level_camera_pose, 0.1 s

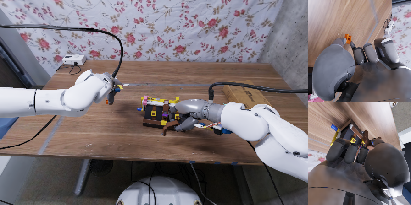R 69 491 340, -33 94 -5, 15 0 -99, 9, tips -35 -152 231, -37 -172 233, -13 -138 139, 5 -143 129, 24 -149 124. L -212 524 512, -46 89 4, -3 -6 100, 15, tips -52 155 222, -52 178 223, -25 148 130, -6 153 123, 13 163 111. Camera 617, -1 73 69, 100 1 0
R517623335467594495515500401009t500500500i500500500m500500500r500500500l500500500 L447631378454589504497494600015t500500500i500500500m500500500r500500500l500500500

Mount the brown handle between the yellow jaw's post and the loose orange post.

R511617338465594499513503401000i500499500 L449626379461592506497492600000
